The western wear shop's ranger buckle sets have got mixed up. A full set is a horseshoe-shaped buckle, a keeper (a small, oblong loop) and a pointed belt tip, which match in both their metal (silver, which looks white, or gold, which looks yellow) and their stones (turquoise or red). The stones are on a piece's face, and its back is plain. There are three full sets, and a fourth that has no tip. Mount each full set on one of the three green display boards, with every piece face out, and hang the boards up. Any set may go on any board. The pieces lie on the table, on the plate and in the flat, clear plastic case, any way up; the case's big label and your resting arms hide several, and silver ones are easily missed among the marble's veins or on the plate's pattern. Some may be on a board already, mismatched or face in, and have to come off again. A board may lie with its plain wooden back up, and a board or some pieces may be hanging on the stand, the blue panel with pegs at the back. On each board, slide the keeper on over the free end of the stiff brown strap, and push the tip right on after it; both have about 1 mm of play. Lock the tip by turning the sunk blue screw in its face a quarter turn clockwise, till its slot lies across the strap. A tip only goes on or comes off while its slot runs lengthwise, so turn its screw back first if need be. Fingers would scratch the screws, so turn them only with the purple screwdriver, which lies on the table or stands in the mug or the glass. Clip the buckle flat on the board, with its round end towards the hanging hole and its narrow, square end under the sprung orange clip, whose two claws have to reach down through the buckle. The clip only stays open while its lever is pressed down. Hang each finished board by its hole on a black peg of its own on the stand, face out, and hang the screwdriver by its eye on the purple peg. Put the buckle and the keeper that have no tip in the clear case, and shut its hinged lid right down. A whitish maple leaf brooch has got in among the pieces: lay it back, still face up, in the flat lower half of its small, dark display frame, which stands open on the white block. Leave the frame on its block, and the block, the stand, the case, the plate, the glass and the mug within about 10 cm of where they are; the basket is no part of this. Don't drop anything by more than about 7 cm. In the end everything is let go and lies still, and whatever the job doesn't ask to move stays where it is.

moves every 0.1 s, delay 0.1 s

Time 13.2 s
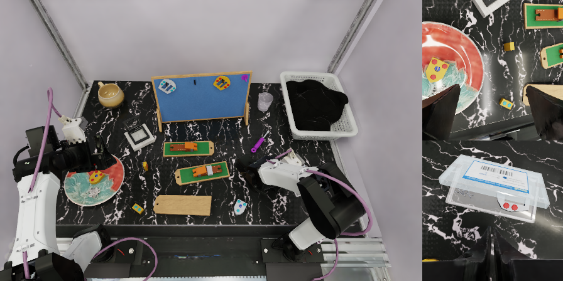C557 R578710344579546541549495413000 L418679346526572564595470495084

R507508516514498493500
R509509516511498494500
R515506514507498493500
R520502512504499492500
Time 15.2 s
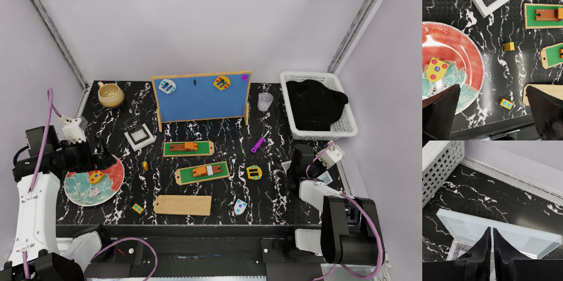C557 R612703355580536549550505414000 L418679346526572564595470495084

R515507502496499495500
R509503502498500496500
R505498503500500496500
R504497503500501497500
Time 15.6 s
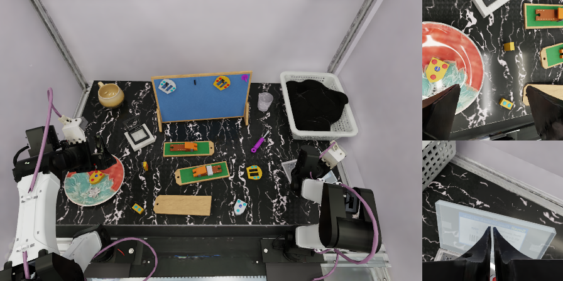C557 R615707355579537548552499414000 L418679346526572564595470495084

R504498502500501497500
R504499501500502497500
R504499501500502497500
R503498500
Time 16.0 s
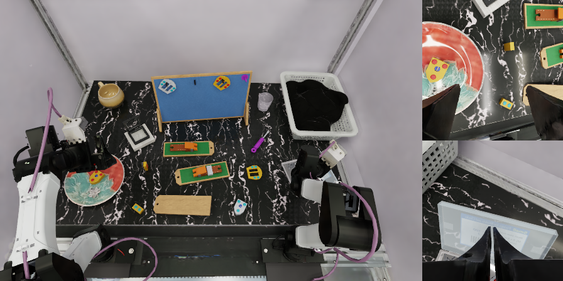C557 R616707355579536548552499415000 L418679346526572564595470495084

R503497499
R502497499
R501498499
hold
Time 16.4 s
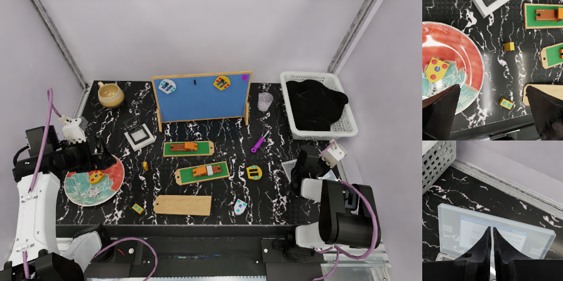C557 R616706355581535547551498414000 L418679346526572564595470495084

hold
hold
hold
R493501493496500501500
R487501486492501501500
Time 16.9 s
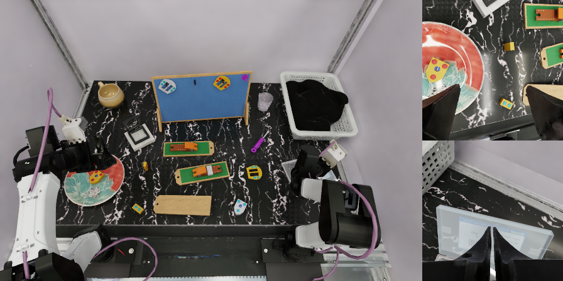C557 R617706355582534546550498414000 L418679346526572564595470495084

R470496492492495502500
R456490501494489504500
R437490520493476507500
R426493533491467509500
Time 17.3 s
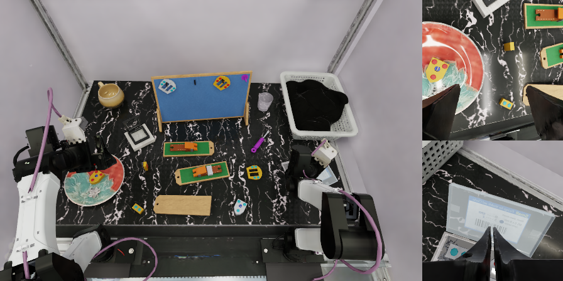C557 R607704355577538551558493419000 L418679346526572564595470495084

R418499534488460508540
R414503530485456507540
R411506520483454505540
R409505514483452503540
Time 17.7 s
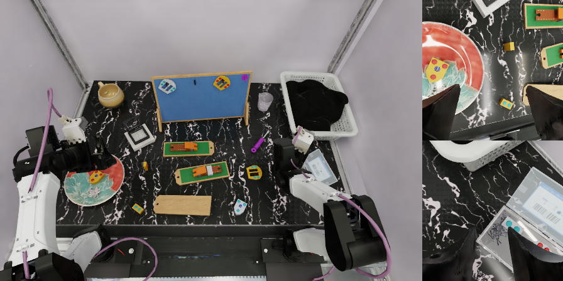C557 R584702366552546572583492445040 L418679346526572564595470495084

R407504505484452502540
R408502498485452502528
R408502490486452501507
R408502484487452501500
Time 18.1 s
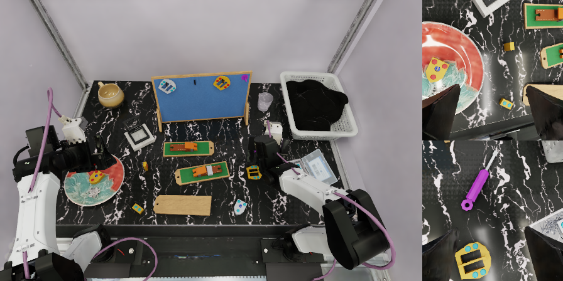C557 R556702369515557581599489489083 L418679346526572564595470495084

R408502475488451501500
R409502469489451501500
R413501461490451501500
R415501456491451502500
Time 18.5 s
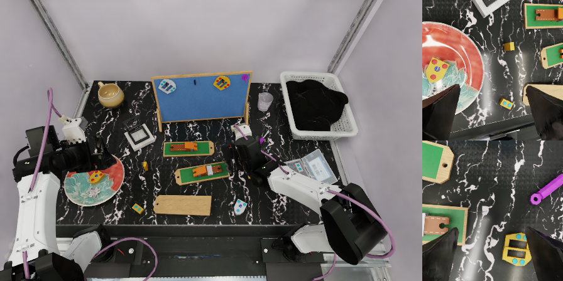C557 R529703363480564574593490535084 L418679346526572564595470495084

R419500448491451502500
R421499443492451502500
R426498437492451503500
R431497433493452503500
